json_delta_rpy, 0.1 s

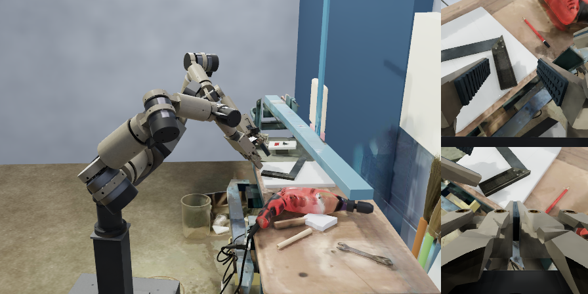R 638 -88 103, 46 44 -77, 69 -73 0, 0. L 651 17 98, 60 -35 -72, -51 -86 0, 58. Base. Camera 714 -1761 782, -12 93 -34, 99 13 0

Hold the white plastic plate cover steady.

{"left": {"grip": 0.75}, "base": {"forward": 5.0, "left": 0.1, "turn_left": 0.0}}
